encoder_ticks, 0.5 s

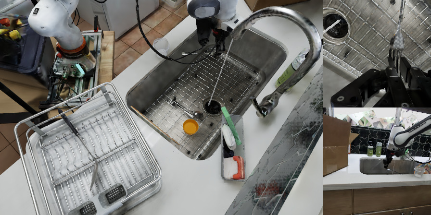R joints -22 26 14 -104 -7 138 -1, 679 -106 240, 14 -1 -99, 9 100 1, 16. Camera 367 -756 976, 3 46 -89, 100 -8 0
1802,2342,2205,870,1970,3617,2041,16

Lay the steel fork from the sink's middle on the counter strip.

1774,2275,2289,869,1995,3537,1800,0
